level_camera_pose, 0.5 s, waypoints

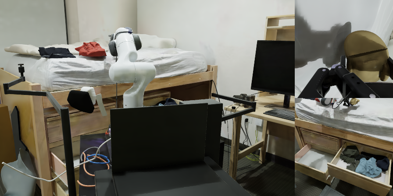R -190 92 2246, -11 48 87, -27 -85 44, 65. Camera 133, 0 24 97, 100 0 0
R453523811489548587473415544065

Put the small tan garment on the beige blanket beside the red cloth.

R451524812489548587474414544024
